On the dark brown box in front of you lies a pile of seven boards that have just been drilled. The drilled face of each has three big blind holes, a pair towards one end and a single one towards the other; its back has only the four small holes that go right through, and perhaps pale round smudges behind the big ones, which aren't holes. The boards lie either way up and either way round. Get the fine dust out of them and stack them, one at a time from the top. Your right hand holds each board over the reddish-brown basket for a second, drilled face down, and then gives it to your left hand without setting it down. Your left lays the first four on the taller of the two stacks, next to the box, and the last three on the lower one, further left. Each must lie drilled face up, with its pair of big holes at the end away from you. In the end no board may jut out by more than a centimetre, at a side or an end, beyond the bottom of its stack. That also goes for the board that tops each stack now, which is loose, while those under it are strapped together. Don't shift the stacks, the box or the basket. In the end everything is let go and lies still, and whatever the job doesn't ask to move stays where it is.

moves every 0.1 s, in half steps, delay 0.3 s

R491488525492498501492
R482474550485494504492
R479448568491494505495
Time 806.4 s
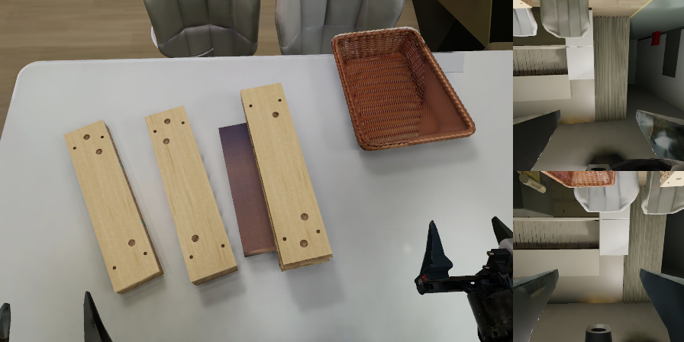C567 R571628283496521598400500496084 L441611258489505599401497489084

R465450567491494507500
R450476557483492508500
R457490542483494506500
R453504529479496506500
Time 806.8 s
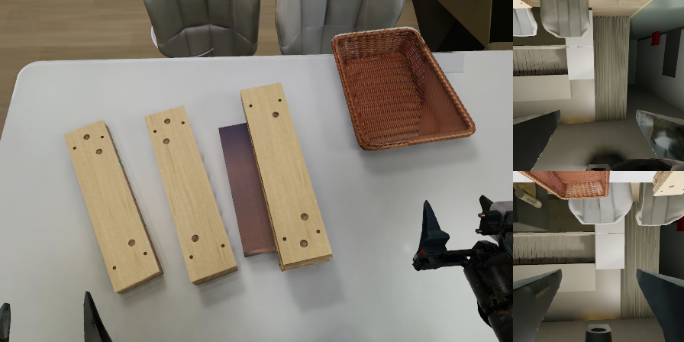C567 R567626292492533594400498492077 L441611258489505599401497489084

R441514524475494507500
R437520523475494507500
R435522521475494507500
R433520523475494507500
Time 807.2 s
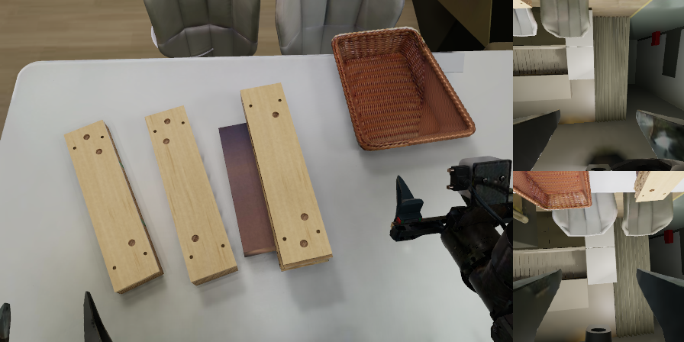C567 R557625299485544588401493487077 L441611258489505599401497489084

R433520521475494507500
R435524521473496507500
R433526521473494507500
R435524521473494507500
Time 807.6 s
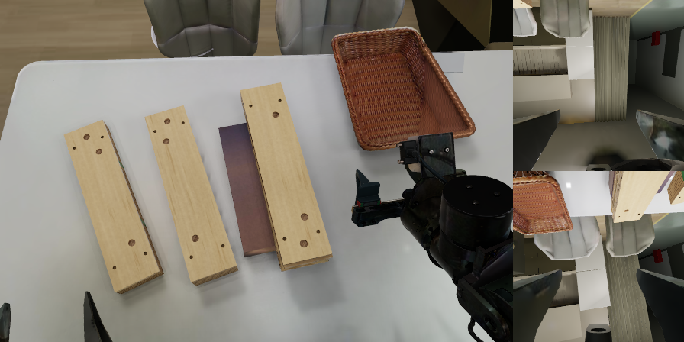C567 R544629303478557579402487482077 L441611258489505599401497489084

R434530519473492507500
R432534519471492507500
R438536517471492507500
R440538518471492507500
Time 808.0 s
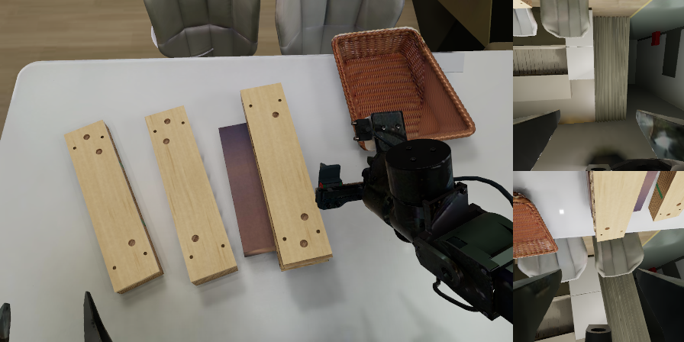C567 R532633308473569567404481481077 L441611258489505599401497489084

R440542518471490507500
R442542516473490507500
R442542516473492507500
R438544517471492507500
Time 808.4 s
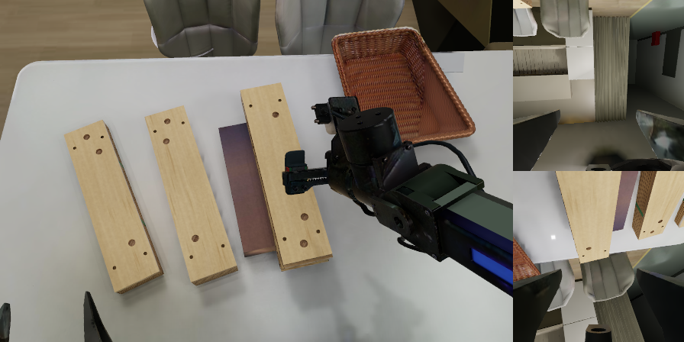C567 R521640312466578553406473479077 L441611258489505599401497489084

R442544516471492507500
R442546514469490507500
R444544514471490505500
R447542510471492505500
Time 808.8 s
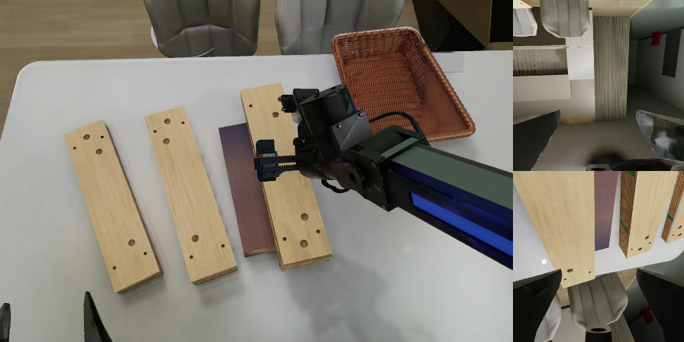C567 R510647317460584538408466479077 L441611258489505599401497489084

R466530500480494502500
R472526499484496502500
R474524503484496502500
R473526505484496502500
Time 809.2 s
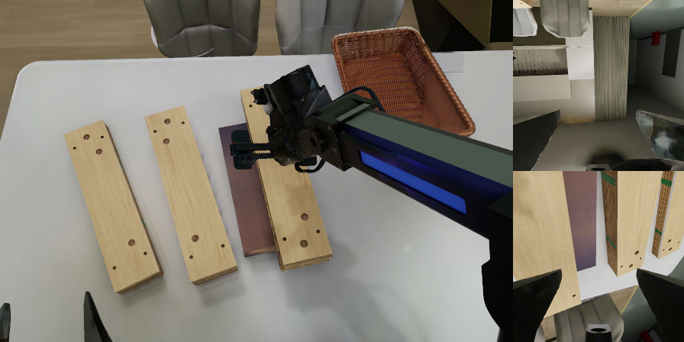C567 R500654320455587522411459480077 L441611258489505599401497489084

R478524500486496500500
R482520498488498501500
R484518498490498501500
R486518498490498501500
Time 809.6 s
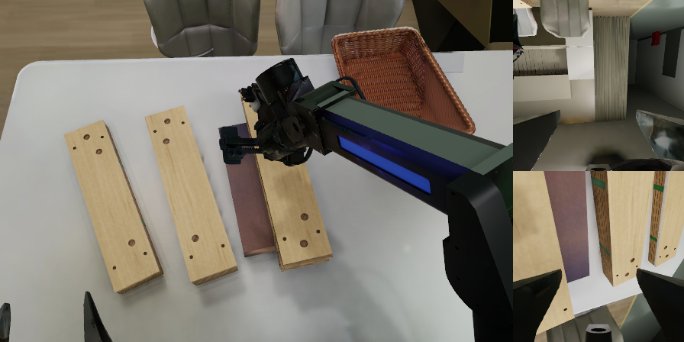C567 R495657322453587514412456481077 L441611258489505599401497489084

R486518498490498501500
R486518498490498501500
R488516497492498499500
R495514493494498499500
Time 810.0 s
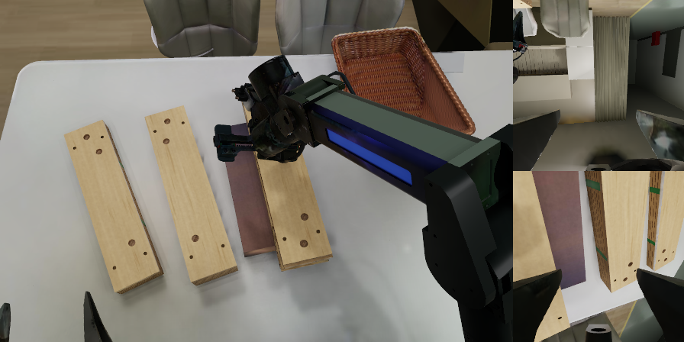C567 R492659323452587510413454482077 L441611258489505599401497489084

R497510494
R499510494
R498510496
R498510496
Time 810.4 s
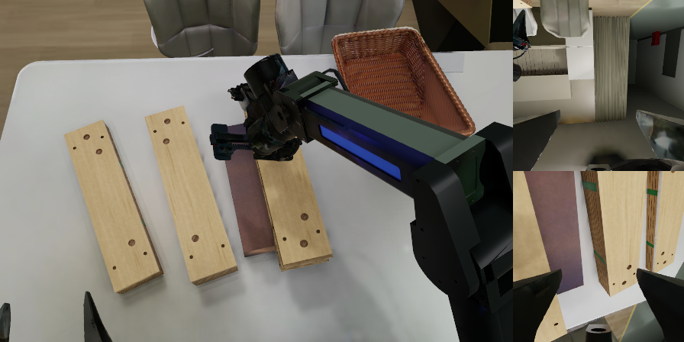C567 R491660323451587507413453482077 L441611258489505599401497489084

R498506496
R498504498
R498502498
hold
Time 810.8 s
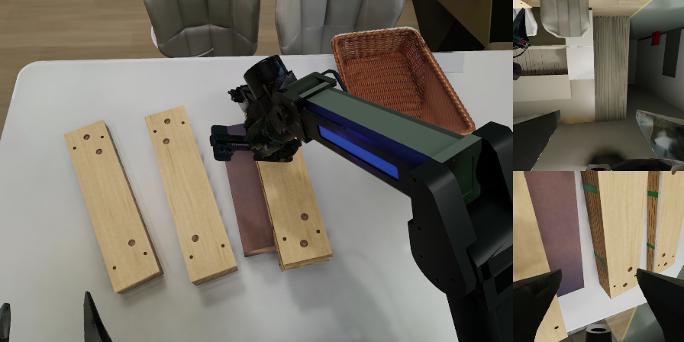C567 R491661323452587506413453483077 L441611258489505599401497489084

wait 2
R500512500
R500520500
R500526498
R498520498
R498516502
R498516502
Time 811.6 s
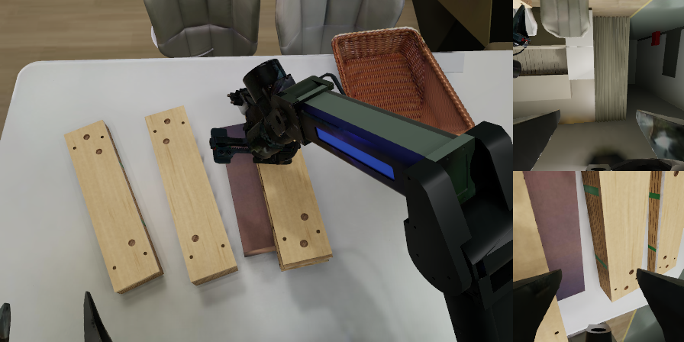C567 R490664322452587505413453483077 L441611258489505599401497489084

R500518500
R500518500
R500512500
R500506502
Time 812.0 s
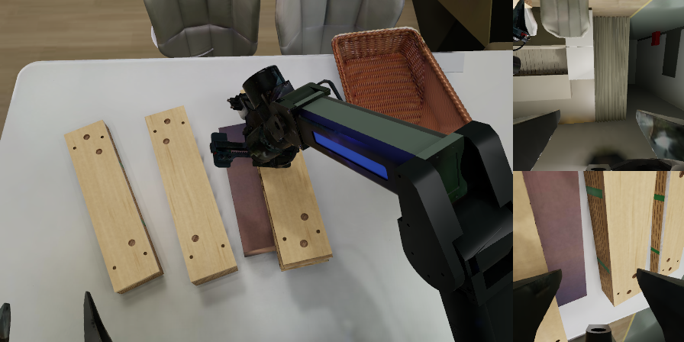C567 R490667322452587505413453482077 L441611258489505599401497489084

hold
hold
hold
hold
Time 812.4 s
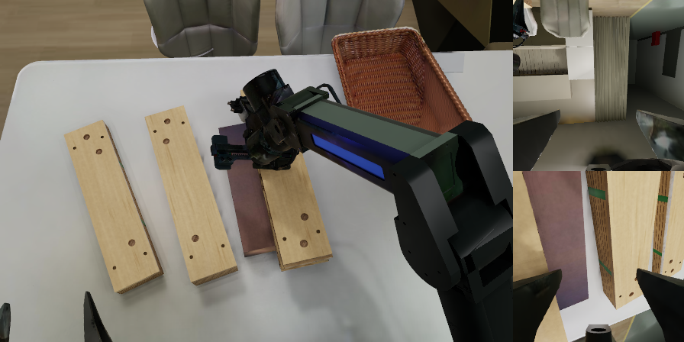C567 R490668322452587505413453482077 L441611258489505599401497489084

R504506502
R506510503
R520508504
R534504506
R541502508
R547502509
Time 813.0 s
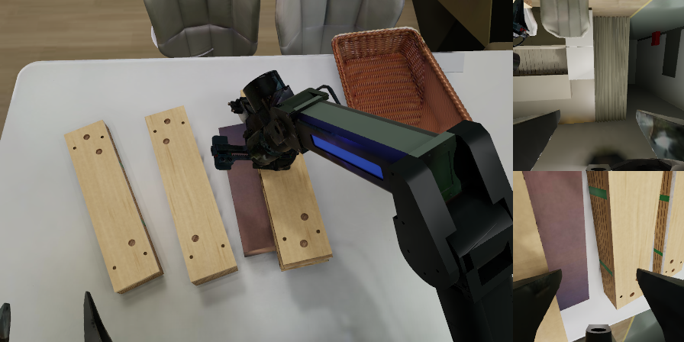C567 R490669322452587505413453483077 L441611258489505599401497489084

R553506510
R555512510501502494500
R544492507501502492500
R532470503501502490500
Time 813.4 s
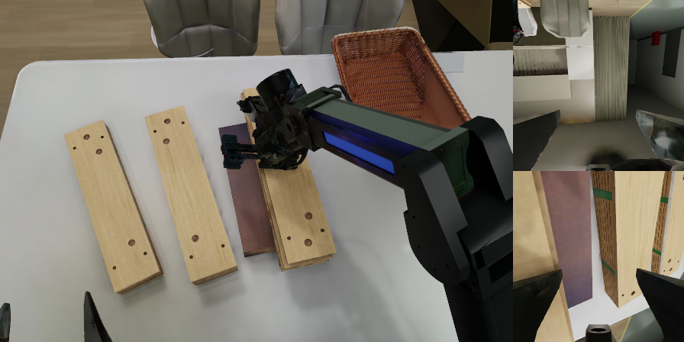C567 R494669323448586504415450482076 L441611258489505599401497489084

R549470491498502500500
R568476485498502514500
R567486479496500522500
R566486483497498524500
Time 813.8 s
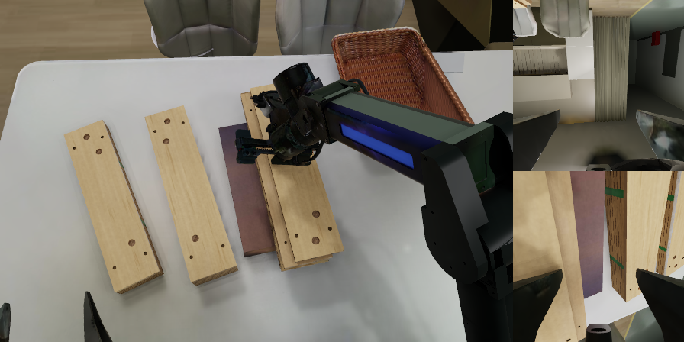C567 R501666324450586504414451483076 L441611258489505599401497489084

R566482481499498526500
R559480478499496526500
R563482479499496526500
R565484477499496528500
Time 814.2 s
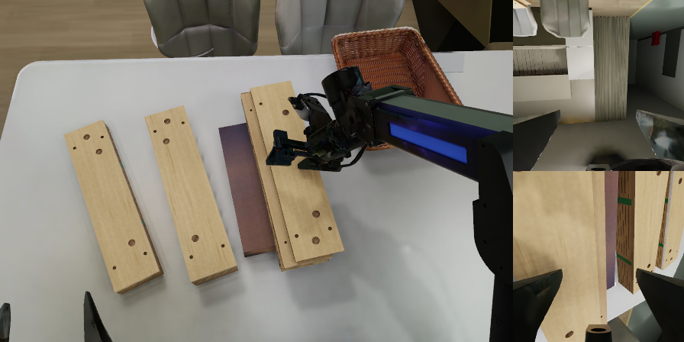C567 R514664320440580502420441487076 L441611258489505599401497489084

R555488478499498524500
R536506482499498524500
R522522484499496528500
R513522489498496522500
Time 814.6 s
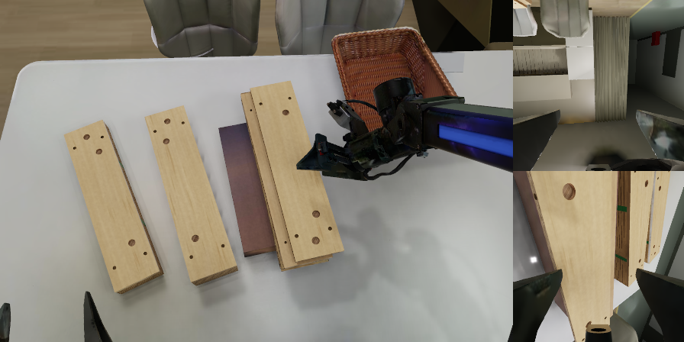C567 R527663316428570501431429489076 L441611258489505599401497489084

R495520491498498514500
R479512494501498510500
R477516493501498508500
R487510495
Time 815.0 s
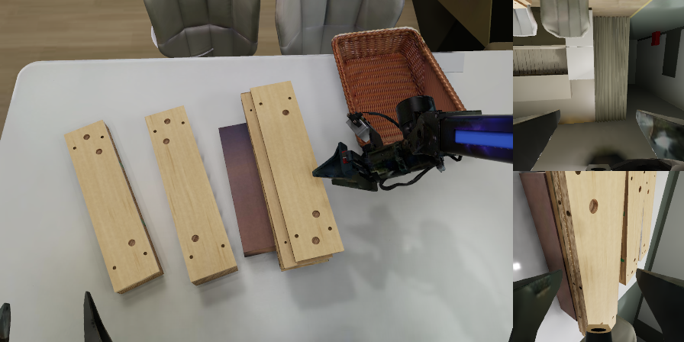C567 R531667314420560500440420491076 L441611258489505599401497489084

R488504497
R487502495
R483502492
R483502494
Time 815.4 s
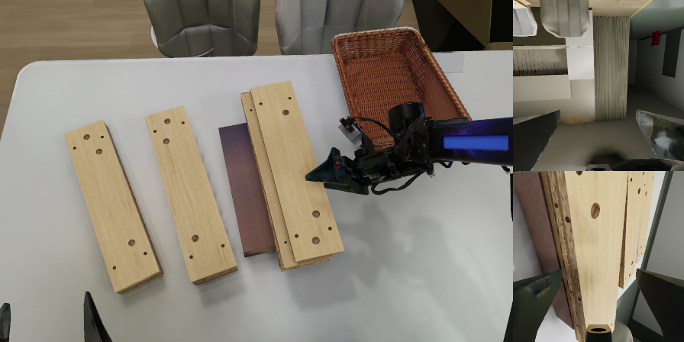C567 R528670314418557500443419489076 L441611258489505599401497489084

R482502496
R485504494
R490502495
R496500496
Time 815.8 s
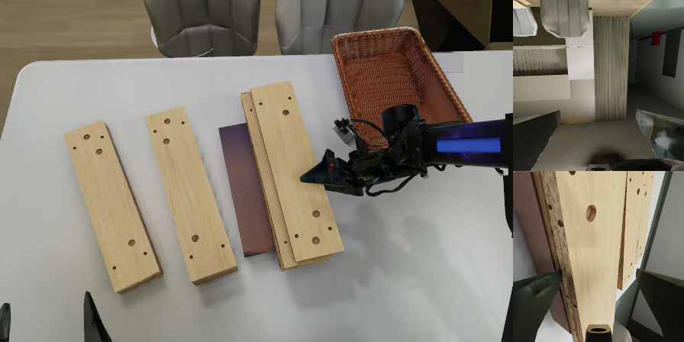C567 R525670313418557500443418489076 L441611258489505599401497489084

hold
R500498496
hold
hold
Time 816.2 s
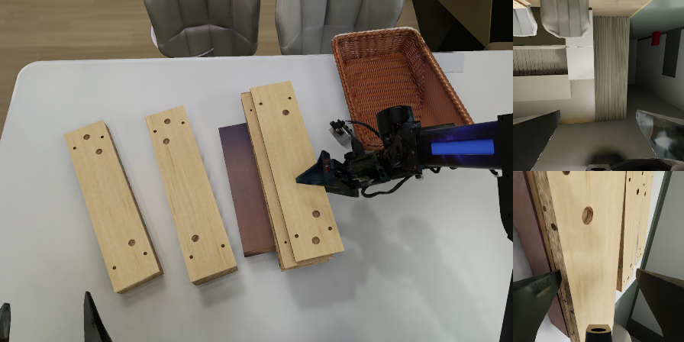C567 R524671313418557500443418489076 L441611258489505599401497489084

hold
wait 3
R504480500500500500460 L495496530496508496500
R508460503500500500460 L488492557491516489500
R508458503502500502460 L492476559497518490500
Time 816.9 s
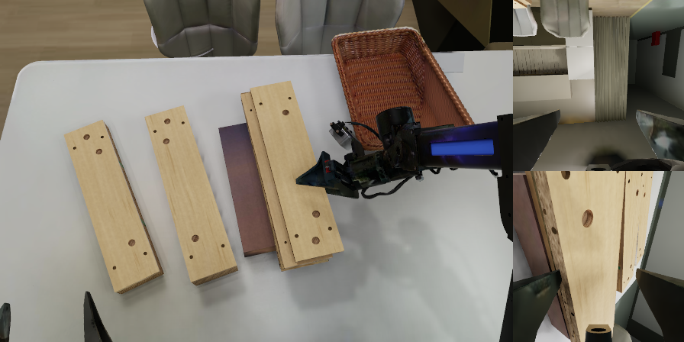C567 R524671312418557499444418490076 L441611258489505599401497489084

R504468504502500502460 L499472562503522490500
R498476502502500502468 L499496568497522488500
R496482502500500502485 L498500552497518490500
R498490502500500498492 L503510547499516490500
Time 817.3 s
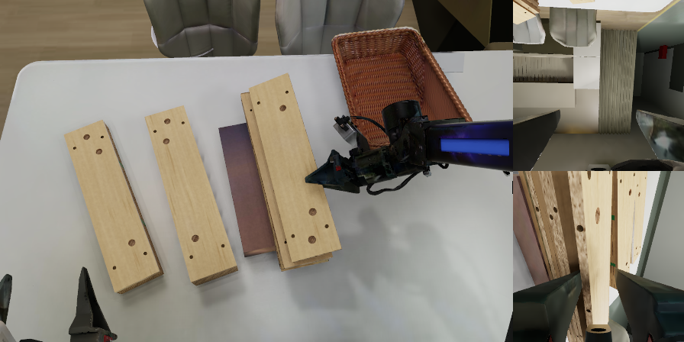C567 R525666312418557499443418490023 L439612267496514599400502496084

R496490500498500498492 L505528551495518489500
R496490502500500498492 L505530545493516491500
R496488502 L505530545495516491500
R496488502 L507542549493518489500
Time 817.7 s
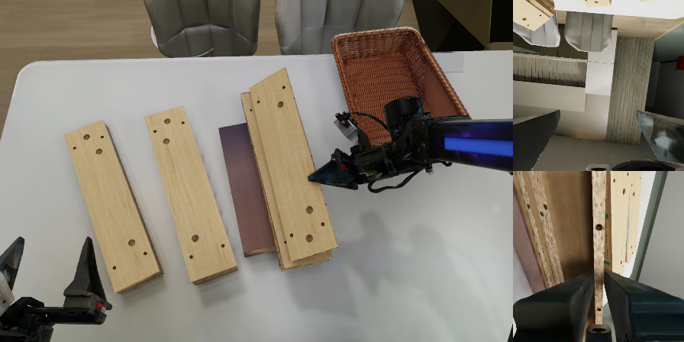C567 R524663313417556499445418489008 L439616277508519598401510506084

R496488502 L505542543491516489500
R496476502 L504516523483504450500
R496464504 L503502508470494408500
R509444511 L504504500459488391500
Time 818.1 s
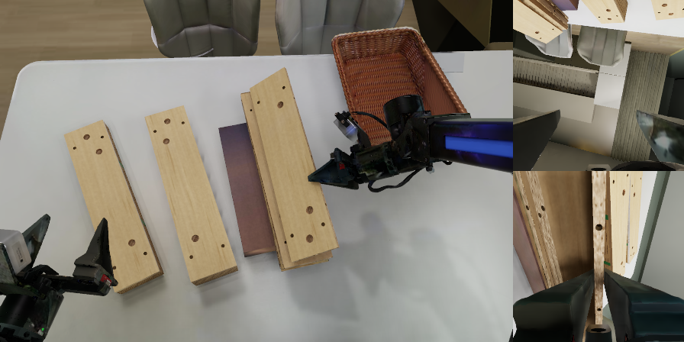C567 R524662312418557499443418490008 L440625287521525595403519516084

R522430522 L504508496455488393500
R524436521 L504508496463490418500
R531452528509506511492 L506528519473500451500
R539464534512512519492 L506550539481508474500
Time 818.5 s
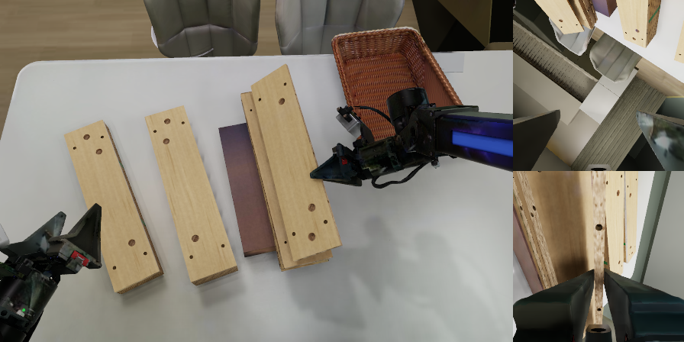C567 R525657313418558498443419491008 L440625288529528591424565505084

R540460543517516526492 L507560549484514484500
R523466533514510520492 L507534531493510493500
R524470537514510520492 L507534531492510495500
R533470544516512524492 L508546541491514493500
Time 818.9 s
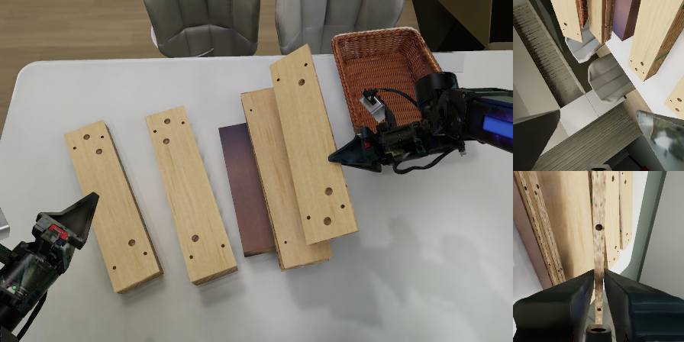C567 R533651318416555505445417492008 L441631292538533586447584491084

R546470557519516528492 L507562549487516491500
R534476542516510520492 L507542529490510495500
R532476540516510520492 L505518509496506498500
R533470546517510526492 L504504500
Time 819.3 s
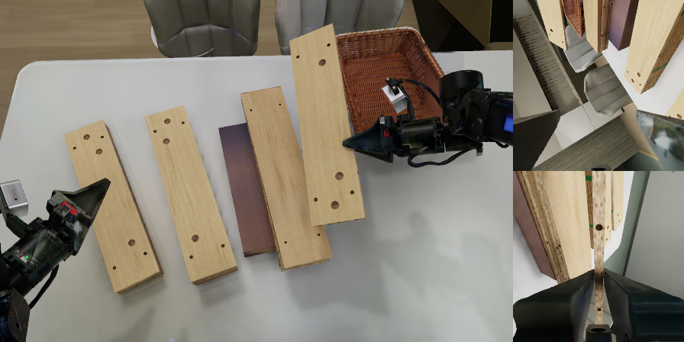C567 R540648324413546516453412491008 L441639300546536581451586489084

R548472556519514526492 L502504500
R558472559521518526492 L500504500
R556468558521516526492 L500506500
R549468554521514526492
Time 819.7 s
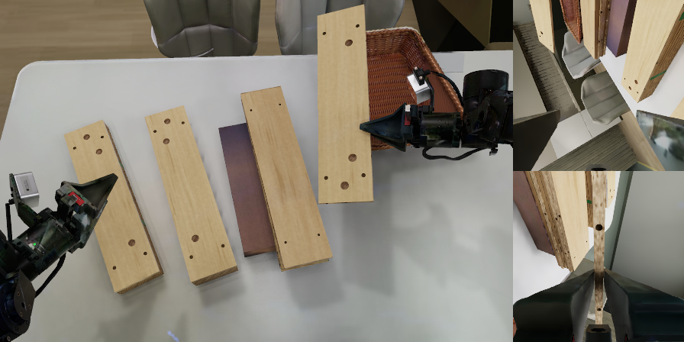C567 R548647332411536527461409490008 L442642302549538579452587488084

R551470552524512523492
R555470552526512519492
R555470550526510517492
R555470552525504507492
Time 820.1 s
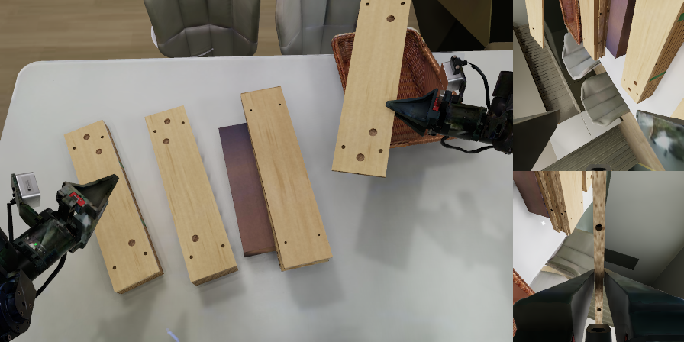C567 R560645342412521542471405486008 L442643302550538578452587488084

R557470550526498497492
R555474548523496490492
R533488526556494468492
R509496507588490449492
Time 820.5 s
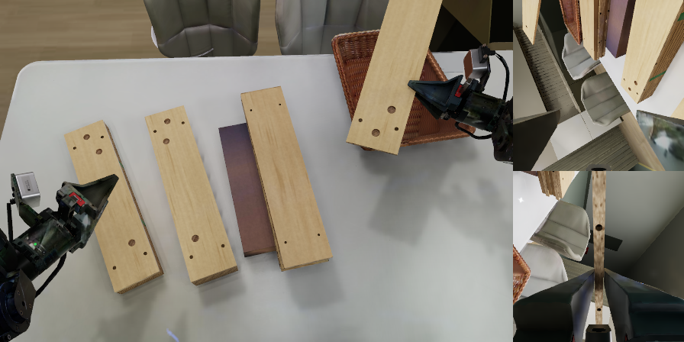C567 R570642352414508550477405477008 L442643302550538578452587488084

R496496500612486434492
R496494502620486431492
R496492502622486431492
R496488502622488431492
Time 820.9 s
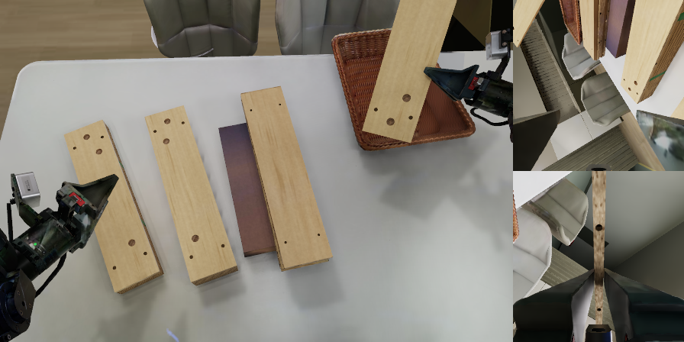C567 R577641356414508551461425447008 L442643302550538578452587488084

R496492500620488431492
R496492500620488431492
R496490502618488430492
R496490502618488430492
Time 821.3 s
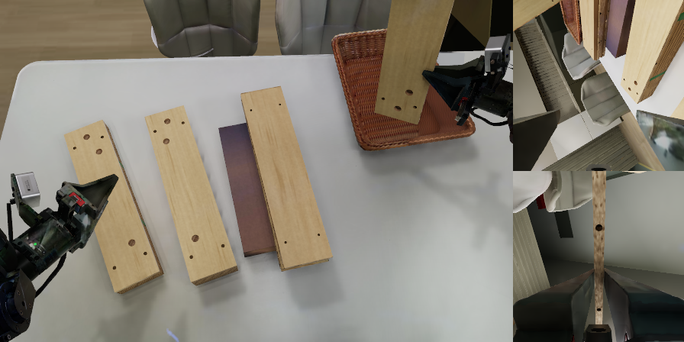C567 R576641356414509551449497414008 L442643302550538578452587488084

R496490502616488432492
R498492500616488432492
R516506520582492452492
R534522538549494473492
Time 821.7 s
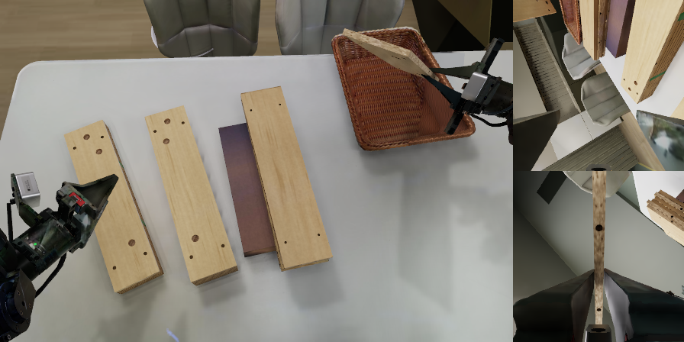C567 R576641356415509551470572437008 L442643302550538578452587488084

R536530536521498488492
R535534532513496493492
R537528534513496493492
R535528532511496493492
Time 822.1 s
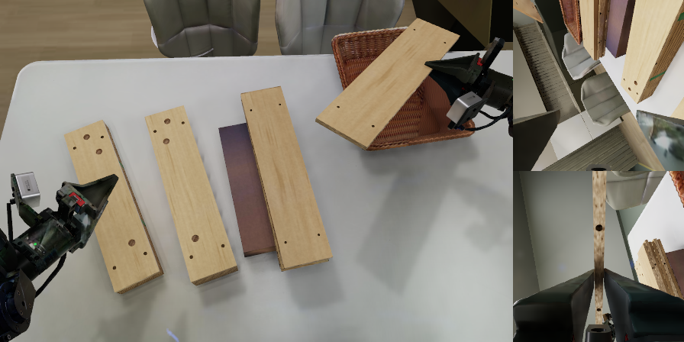C567 R579643361415508552496598478008 L442643302550538578452587488084

R516520516504496498492
R511516509504496498492
R513512513506496499492
R517514514504496498492
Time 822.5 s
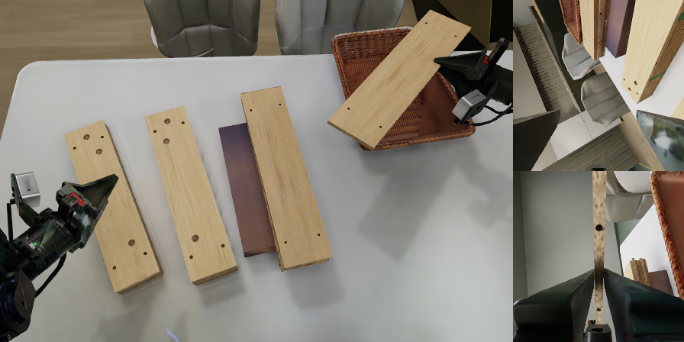C567 R587648368415509553502599487008 L442643302550538578452587488084

R513514509502496500492
R510512505
R506508505502496502492
R506508503
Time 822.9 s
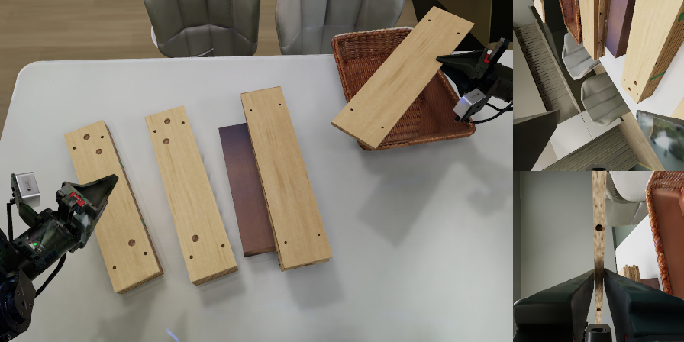C567 R590651371416509553505600492008 L442643302550538578452587488084

R506506505502496502492
R508506505502494502492
R504504500
R499504494498496504492
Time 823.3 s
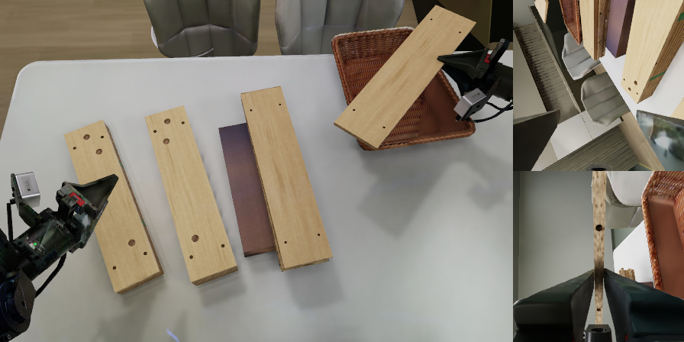C567 R592653373416509553507600495008 L442643302550538578452587488084

R497500494498496504492
R497498494
R496494496
R496496496498496504492
